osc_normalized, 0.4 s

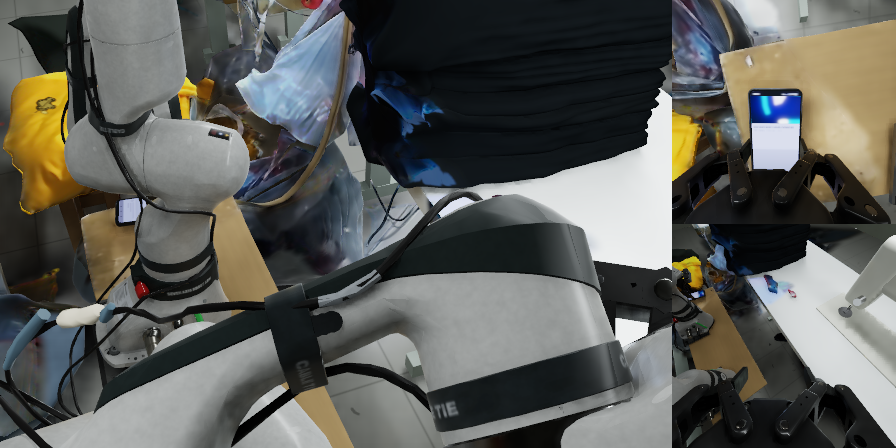R 278 -370 936, 30 46 -84, 83 -55 0, 89. L -2 535 525, 0 0 -100, -14 -99 0, 77. Camera -49 -618 1465, 26 70 -67, 94 -35 0

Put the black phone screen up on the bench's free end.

[0.000, 0.000, 0.000, 0.000, 0.000, 0.000, -0.99, -0.004, 0.000, -0.068, 0.000, 0.000, 0.000, 0.18]
